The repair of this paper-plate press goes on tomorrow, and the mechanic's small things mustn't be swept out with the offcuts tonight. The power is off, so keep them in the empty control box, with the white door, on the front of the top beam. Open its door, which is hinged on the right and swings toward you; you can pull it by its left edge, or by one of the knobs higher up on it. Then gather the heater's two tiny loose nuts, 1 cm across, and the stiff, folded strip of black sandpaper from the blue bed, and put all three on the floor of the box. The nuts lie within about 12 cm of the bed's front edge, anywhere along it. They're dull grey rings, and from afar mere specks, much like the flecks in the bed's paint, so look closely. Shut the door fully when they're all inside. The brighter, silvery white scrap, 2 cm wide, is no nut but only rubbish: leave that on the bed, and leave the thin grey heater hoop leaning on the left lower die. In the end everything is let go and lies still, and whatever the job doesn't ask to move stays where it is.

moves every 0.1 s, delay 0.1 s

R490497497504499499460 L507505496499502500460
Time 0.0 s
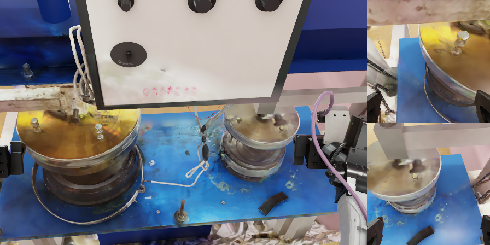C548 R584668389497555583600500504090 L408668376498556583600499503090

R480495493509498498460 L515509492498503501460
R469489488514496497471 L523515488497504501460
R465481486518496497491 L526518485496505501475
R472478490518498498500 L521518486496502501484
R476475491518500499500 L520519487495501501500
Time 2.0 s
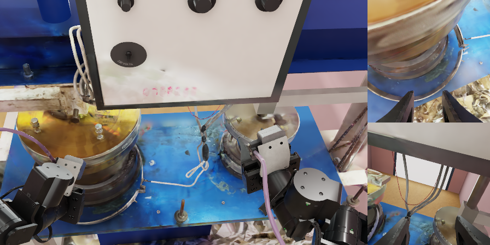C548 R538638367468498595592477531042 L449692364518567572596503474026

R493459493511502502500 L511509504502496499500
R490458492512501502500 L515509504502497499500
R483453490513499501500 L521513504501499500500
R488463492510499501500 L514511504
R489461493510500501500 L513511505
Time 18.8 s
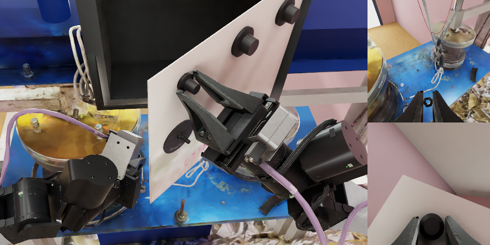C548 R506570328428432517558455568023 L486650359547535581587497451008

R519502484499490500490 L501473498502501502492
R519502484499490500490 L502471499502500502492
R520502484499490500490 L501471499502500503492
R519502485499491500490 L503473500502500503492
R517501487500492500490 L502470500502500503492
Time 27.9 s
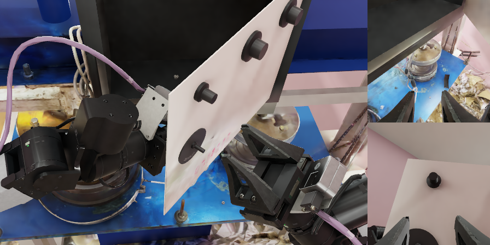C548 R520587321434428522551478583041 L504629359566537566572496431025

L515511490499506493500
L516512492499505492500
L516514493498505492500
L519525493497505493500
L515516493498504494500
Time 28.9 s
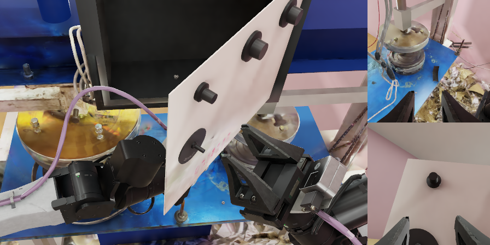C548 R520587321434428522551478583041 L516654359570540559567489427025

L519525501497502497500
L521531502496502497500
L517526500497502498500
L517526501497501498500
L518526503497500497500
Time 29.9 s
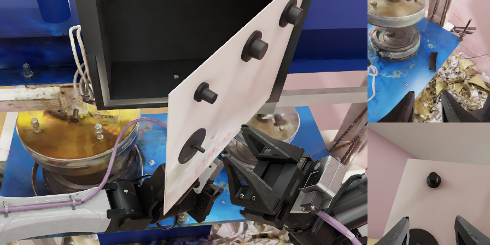C548 R520587321434428522551478583041 L527679362569547555568485428025

L513530505496499500500
L513530506496499501500
L514528507497499500500
L517534510496498501500
L514526508497499500500
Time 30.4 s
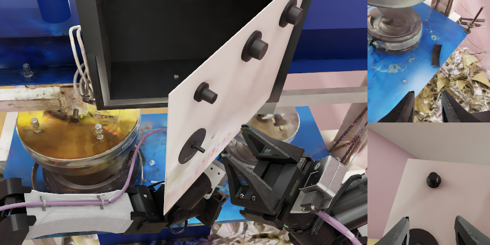C548 R520587321434428522551478583041 L532694366565553554570484431025

L514524509497498500500
L517519512497498499500
L520525515497497500500
L516520512497498500500
L513522512497497502500
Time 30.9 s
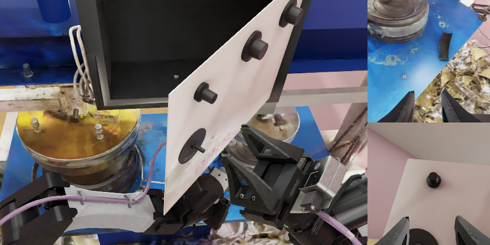C548 R520587321434428522551478583041 L536709371560559554574485434025

L514522514497497502500
L516528517496496504500
L510525513497496504500
L506529514496495507500
L504527515496495508500
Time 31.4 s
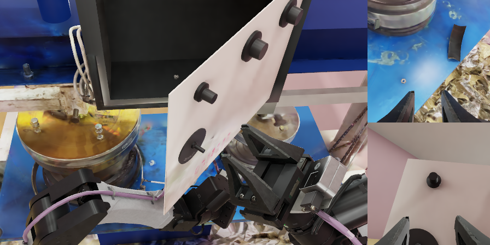C548 R520587321434428522551478583041 L541720376555564553577486438025

L505527519497494509500
L500528517497494510500
L497522510498496509500
L495517508498496509500
L494514509498496509500
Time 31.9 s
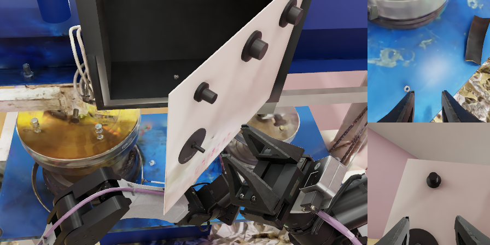C548 R520587321434428522551478583041 L543729382547571553581490442025

L494512511498495508500
L493513510498495508500
L492514508498496509500
L493514507499497509500
L493513506499497508500
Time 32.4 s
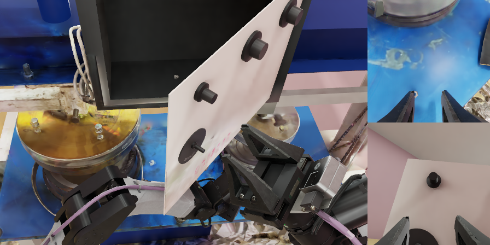C548 R520587321434428522551478583041 L542732386540575553584494446025

L492512506499497508500
L493510505499497507500
L494507504499498505500
L494506502500498504500
L495505501500498504500
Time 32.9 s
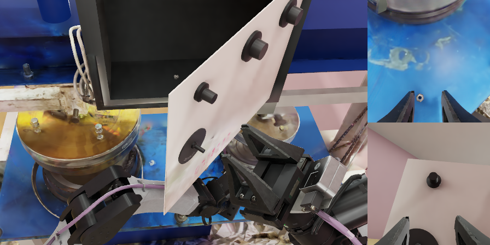C548 R520587321434428522551478583041 L542735387536577553585497447025

L495505501500498503500
L496505500500499503500
L497504500
L498503500
hold
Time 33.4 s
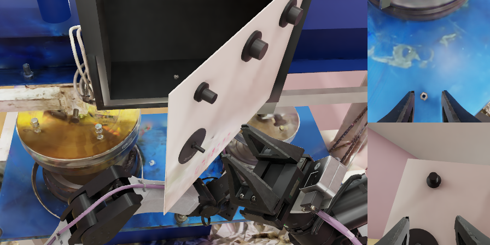C548 R520587321434428522551478583041 L540736388533578553585499448025

hold
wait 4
L499504500
L498508501
L496511501
L495513501
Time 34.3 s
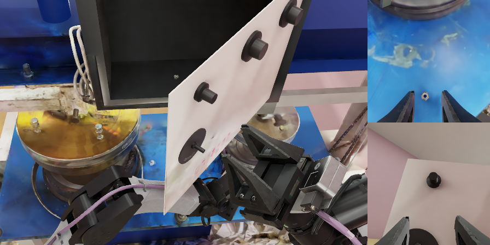C548 R520587321434428522551478583041 L540736388533578554586500448025

L494516500
L495516500
L496516500
L496516500
L496513499
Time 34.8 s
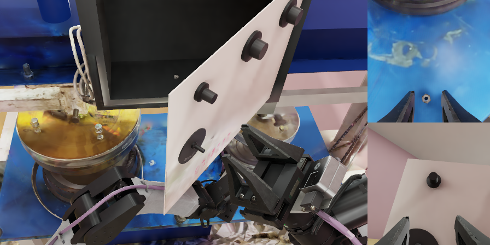C548 R520587321434428522551478583041 L540739388533578554586499449025

L496510499
L496508499
L496507499
L496508499
L495508499
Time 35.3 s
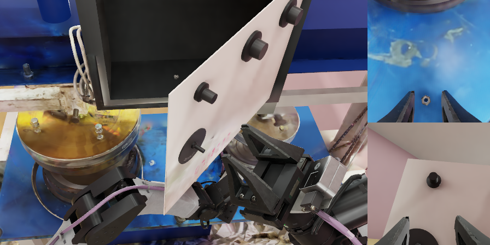C548 R520587321434428522551478583041 L540740388533577554586499449025

L496506499
L497504499
L497504498
L497505498
L497504498
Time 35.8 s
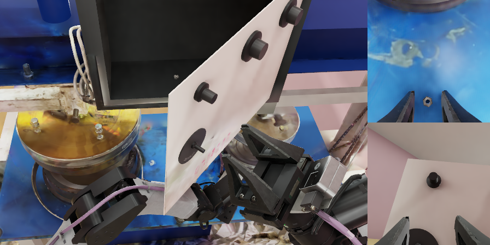C548 R520587321434428522551478583041 L540741389534577555586499449025

L497504497
L497504498
L497504498
L497504498
L497504498
L497504498
L497504498
L497504498
L497504498498500502474
L497503498499500502474
L498503497499500501490
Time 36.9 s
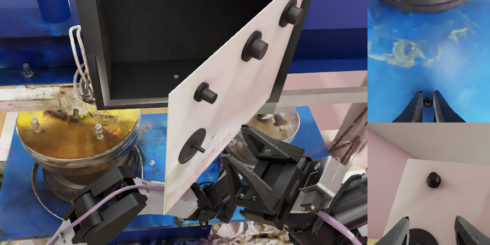C548 R520587321434428522551478583041 L539741389533577555586499449009

L500502497499500501493
L500502497499500501493
L500502497499500501493
L501494498
L503485499
L503485498
L504486499
L505487500
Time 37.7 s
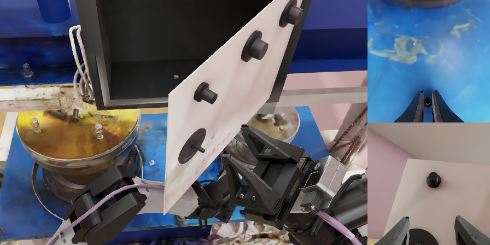C548 R520587321434428522551478583041 L538741388531579553586501448008

L507486501
L507486501501500497493
L507486501501500497493
L507487501502500497493
L507487502502500497493
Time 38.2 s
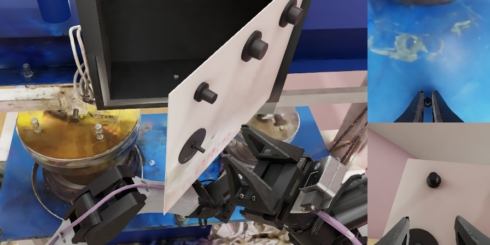C548 R520587321434428522551478583041 L538741388530580552586501448008

L507487502502500496493
L507487502502500496493
L507488503502500496493
L507488503502500496493
L506488503502500496493
L507488503502500496493
L506489504502499496493
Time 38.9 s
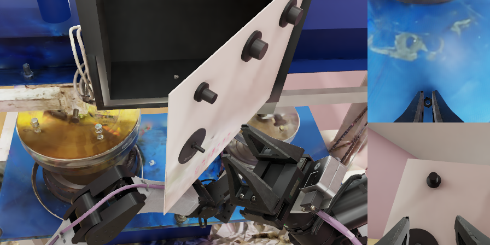C548 R520587321434428522551478583041 L538741388530580552585501448008

L505491503502499497493
L504495503
L502497502
L500499502
hold
